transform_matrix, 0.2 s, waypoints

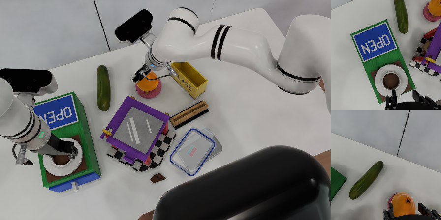R 515 -42 113, 40 13 -91, 39 -92 4, 62. L 331 225 183, 1 0 -100, -41 -91 -1, 43. Camera 99 56 767, 38 -15 -91, -36 -93 0
right matrix: 0.827 0.392 0.402 0.515 0.371 -0.919 0.132 -0.042 0.421 0.040 -0.906 0.113; gripper: 0.062
left matrix: 0.910 -0.414 0.010 0.331 -0.414 -0.910 0.004 0.225 0.008 -0.008 -1.000 0.183; gripper: 0.043

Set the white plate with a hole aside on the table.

right matrix: 0.825 0.392 0.407 0.496 0.375 -0.919 0.125 -0.072 0.423 0.050 -0.905 0.135; gripper: 0.063
left matrix: 0.915 -0.405 0.000 0.336 -0.405 -0.915 0.000 0.211 0.000 0.000 -1.000 0.171; gripper: 0.042
